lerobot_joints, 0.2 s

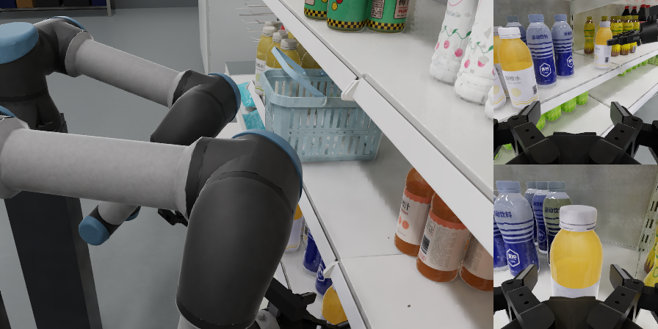R joints -200 1 102 -260 -43 -17, 608 -185 -184, 84 47 -26, 49 -87 0, 85. L joints -206 14 116 -295 -105 5, 403 179 -194, 72 -64 -26, -67 -74 -1, 85. Camera 358 -879 506, 12 88 -47, 99 -14 0
{"right_j1.pos": -199.6, "right_j2.pos": 0.9, "right_j3.pos": 101.8, "right_j4.pos": -260.1, "right_j5.pos": -43.2, "right_j6.pos": -16.7, "right_grip.pos": 100, "left_j1.pos": -206.2, "left_j2.pos": 14.4, "left_j3.pos": 116.0, "left_j4.pos": -294.9, "left_j5.pos": -105.2, "left_j6.pos": 4.6, "left_grip.pos": 100}

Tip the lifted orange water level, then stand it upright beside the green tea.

{"right_j1.pos": -201.9, "right_j2.pos": -0.8, "right_j3.pos": 106.3, "right_j4.pos": -262.2, "right_j5.pos": -41.0, "right_j6.pos": -18.0, "right_grip.pos": 100, "left_j1.pos": -206.2, "left_j2.pos": 14.4, "left_j3.pos": 116.0, "left_j4.pos": -294.9, "left_j5.pos": -105.2, "left_j6.pos": 4.6, "left_grip.pos": 100}
